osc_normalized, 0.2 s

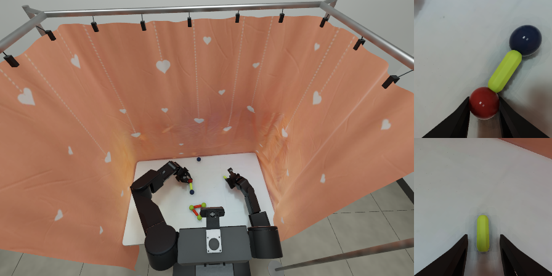R 475 -142 43, 60 42 -68, 58 -81 0, 38. L 476 141 26, -22 -60 -77, -65 68 -34, 33. Camera -117 26 1252, 63 -2 -78, -3 -100 -1

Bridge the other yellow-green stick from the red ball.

[0.014, 0.003, -0.054, 0.001, -0.001, -0.003, 0.25, 0.000, 0.000, 0.000, 0.000, 0.000, 0.000, 0.48]
